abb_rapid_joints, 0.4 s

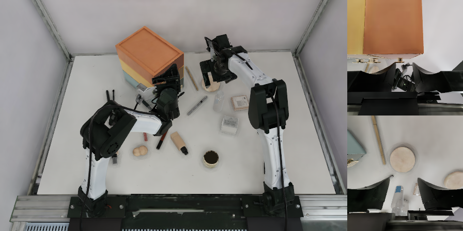R joints 17 136 119 -48 0 1, 514 -153 71, 42 12 -90, 27 -96 0, 85. L joints -42 119 60 60 -51 -89, 470 32 197, 99 16 2, -2 1 100, 50. Camera -173 7 949, 51 3 -86, 0 -100 -3
T_ROB_R: MoveAbsJ [16.6,135.8,119.1,-47.6,0.2,0.7], vmax, fine, tool0;
T_ROB_R: g_MoveTo 85.4;
T_ROB_L: MoveAbsJ [-42.0,118.5,60.3,60.0,-51.3,-88.7], vmax, fine, tool0;
T_ROB_L: g_MoveTo 50.0;

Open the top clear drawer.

T_ROB_R: MoveAbsJ [16.9,140.1,117.3,-40.8,0.3,-0.1], vmax, fine, tool0;
T_ROB_L: MoveAbsJ [-41.1,119.2,60.9,57.7,-50.7,-89.4], vmax, fine, tool0;
T_ROB_L: g_MoveTo 49.5;
